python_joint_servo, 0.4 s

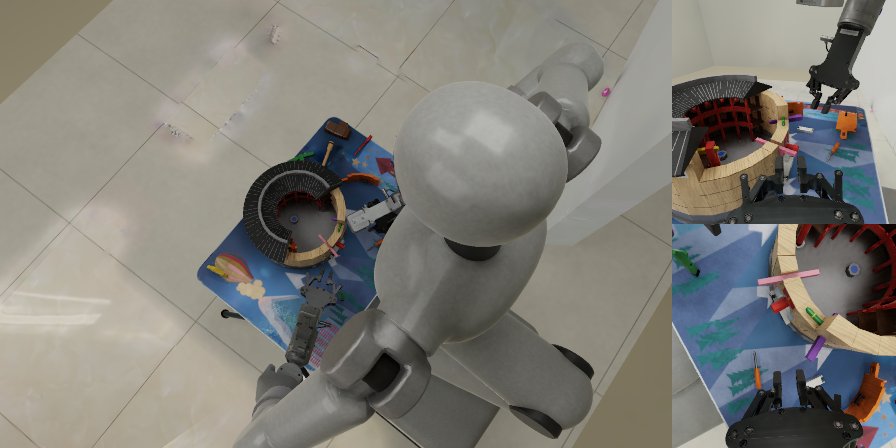R joints 14 54 -79 -115 26 42 -10, 209 -93 108, 27 32 -91, 93 -34 16, 16. L joints -18 38 100 -54 -39 -67 -12, 213 81 114, 35 -93 -9, -93 -36 0, 15. Camera 14 285 1431, 19 -23 -95, -78 -63 0
right.servo_j([0.253, 0.939, -1.383, -2.014, 0.457, 0.729, -0.172])
right.gripper.move(0.016)
left.servo_j([-0.320, 0.666, 1.746, -0.940, -0.680, -1.172, -0.201])
left.gripper.move(0.015)

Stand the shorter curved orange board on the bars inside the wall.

right.servo_j([-0.050, 1.030, -1.267, -1.868, 0.578, 0.110, -0.503])
left.gripper.move(0.016)
